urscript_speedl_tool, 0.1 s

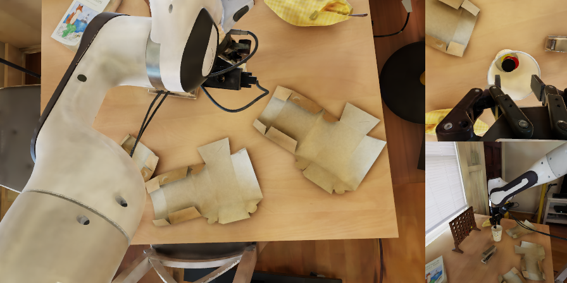R -150 710 263, 0 100 -1, -99 0 15, 49. Camera 848, -24 96 12, 97 24 0

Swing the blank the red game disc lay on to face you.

speedl(in_tool([0.032, -0.082, -0.021, -0.04, -0.02, 0.43]), a=5)
rq_move(113)
